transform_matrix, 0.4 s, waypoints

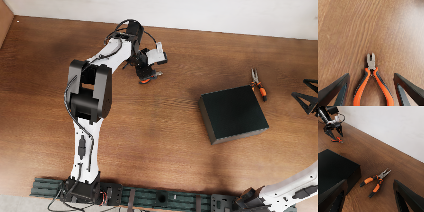R 382 -415 183, 63 71 -31, 75 -66 3, 65. L 492 95 38, 16 -47 -87, -95 -30 -1, 66. Camera 8 32 803, 39 3 -92, 10 -100 1
right matrix: 0.185 0.754 0.630 0.382 0.254 -0.656 0.710 -0.415 0.949 0.029 -0.313 0.183; gripper: 0.065
left matrix: 0.256 -0.954 0.157 0.492 -0.829 -0.300 -0.471 0.095 0.496 -0.010 -0.868 0.038; gripper: 0.066

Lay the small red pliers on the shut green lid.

right gripper: 0.066
left matrix: 0.311 -0.937 0.158 0.495 -0.817 -0.349 -0.460 0.090 0.486 0.014 -0.874 0.014; gripper: 0.067
